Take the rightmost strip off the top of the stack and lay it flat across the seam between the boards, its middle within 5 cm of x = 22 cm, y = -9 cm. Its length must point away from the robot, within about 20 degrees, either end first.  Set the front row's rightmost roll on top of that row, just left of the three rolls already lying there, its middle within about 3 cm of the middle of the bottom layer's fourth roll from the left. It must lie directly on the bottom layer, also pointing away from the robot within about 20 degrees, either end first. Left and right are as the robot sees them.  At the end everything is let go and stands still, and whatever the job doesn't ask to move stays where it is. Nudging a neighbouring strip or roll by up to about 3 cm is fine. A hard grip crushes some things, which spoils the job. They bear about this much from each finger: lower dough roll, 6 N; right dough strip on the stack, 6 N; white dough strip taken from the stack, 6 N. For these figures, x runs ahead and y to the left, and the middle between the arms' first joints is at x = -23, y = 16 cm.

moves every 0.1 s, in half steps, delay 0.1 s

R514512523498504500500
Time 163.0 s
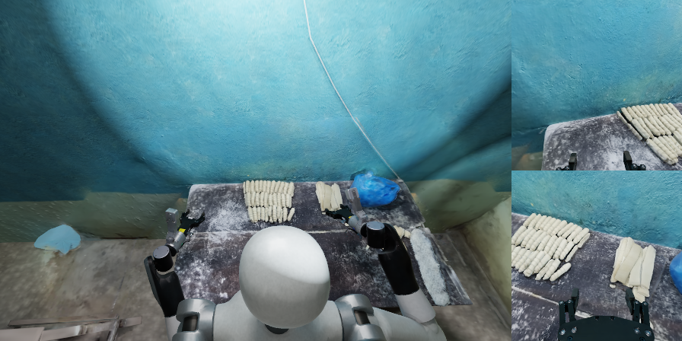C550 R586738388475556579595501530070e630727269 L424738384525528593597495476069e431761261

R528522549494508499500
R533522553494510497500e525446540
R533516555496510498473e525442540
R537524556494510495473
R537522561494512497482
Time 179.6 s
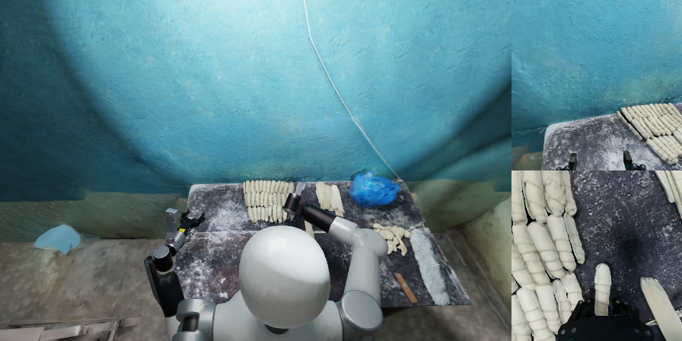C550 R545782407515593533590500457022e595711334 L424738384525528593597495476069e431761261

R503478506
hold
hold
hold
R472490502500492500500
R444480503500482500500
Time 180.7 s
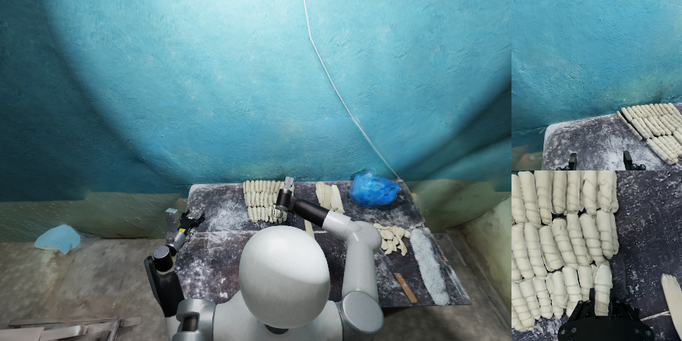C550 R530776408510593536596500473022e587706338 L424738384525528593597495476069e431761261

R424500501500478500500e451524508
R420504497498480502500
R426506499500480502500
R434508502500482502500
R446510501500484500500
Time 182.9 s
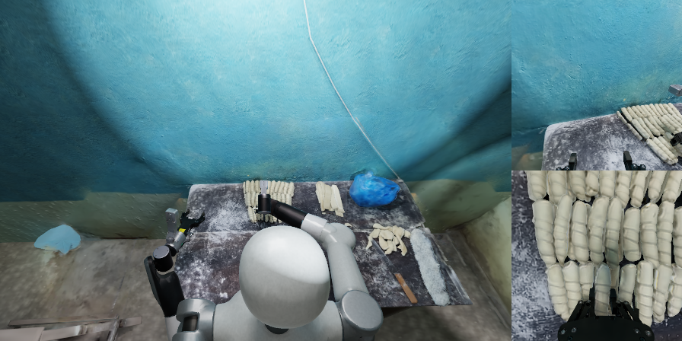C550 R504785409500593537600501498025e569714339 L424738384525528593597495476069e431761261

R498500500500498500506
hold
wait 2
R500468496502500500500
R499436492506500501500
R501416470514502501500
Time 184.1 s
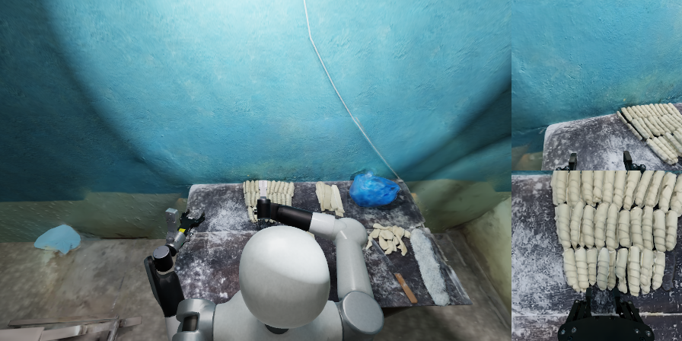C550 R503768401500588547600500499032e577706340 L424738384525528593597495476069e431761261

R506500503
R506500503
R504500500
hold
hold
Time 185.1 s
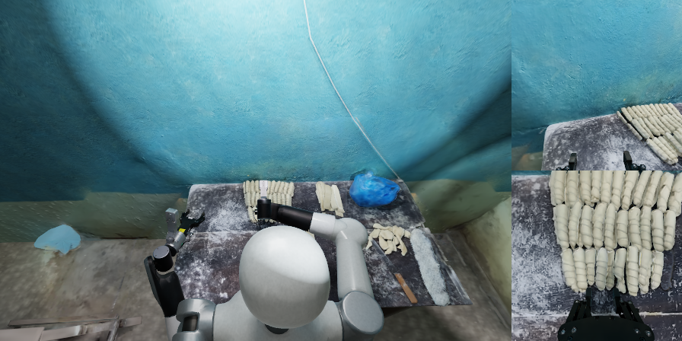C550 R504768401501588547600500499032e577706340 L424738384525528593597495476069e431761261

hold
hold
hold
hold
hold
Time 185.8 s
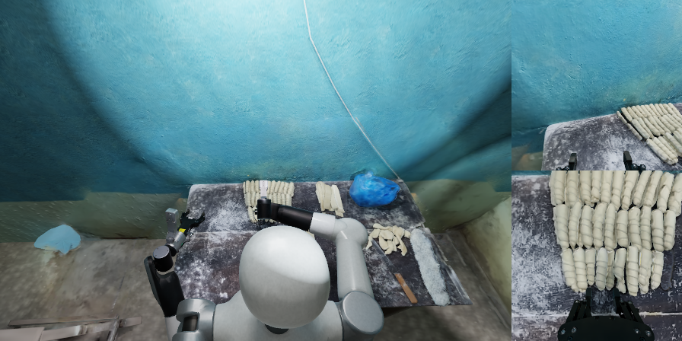C550 R504768401501588547600500499032e577706340 L424738384525528593597495476069e431761261

done
